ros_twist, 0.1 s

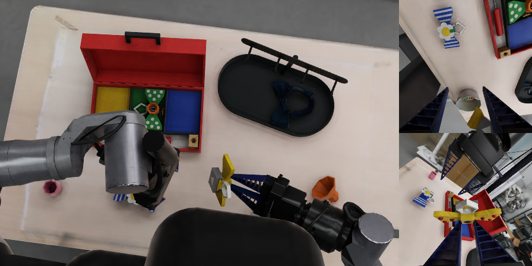R 233 -44 204, 26 95 -15, 70 -8 71, 22. L 214 86 184, -6 -14 -99, 96 -28 -2, 62. Camera 137 10 1222, 18 2 -98, 14 -99 0

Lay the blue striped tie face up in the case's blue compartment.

right_twist: {linear: {x: -0.003, y: 0.011, z: -0.013}, angular: {x: -0.30, y: -0.64, z: 0.31}}
right_gripper: {position: 0.000}
left_twist: {linear: {x: -0.039, y: 0.058, z: -0.114}, angular: {x: 0.22, y: -0.07, z: 0.20}}
left_gripper: {position: 0.062}
